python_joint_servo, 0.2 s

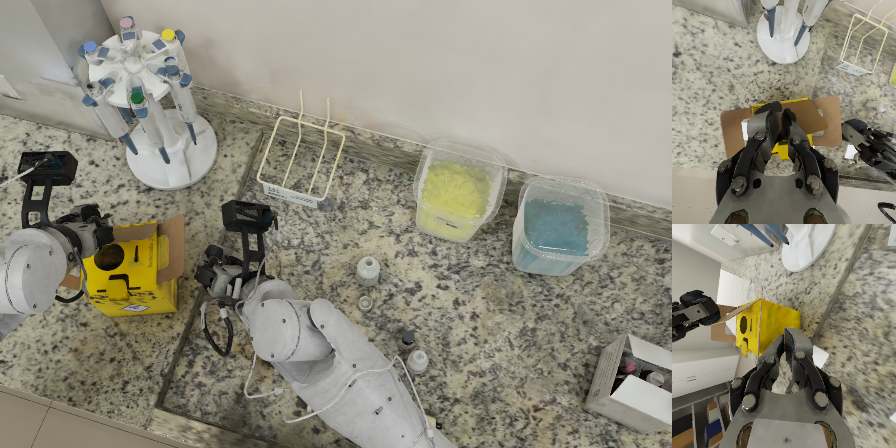R joints -31 -96 31 -78 -11 38 38, 462 255 138, 39 76 -52, 37 -64 -67, 0. L joints 91 3 -102 -118 -17 42 -44, 457 401 197, 63 4 -78, 25 -96 15, 0. Camera 173 -39 1146, 37 11 -92, 28 -96 0
right.servo_j([-0.538, -1.671, 0.549, -1.358, -0.187, 0.665, 0.656])
right.gripper.move(0.000)
left.servo_j([1.586, 0.050, -1.781, -2.068, -0.296, 0.736, -0.768])
left.gripper.move(0.000)

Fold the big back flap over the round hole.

right.servo_j([-0.543, -1.704, 0.535, -1.323, -0.195, 0.658, 0.632])
left.servo_j([1.586, -0.193, -1.824, -2.161, -0.002, 0.790, -0.966])
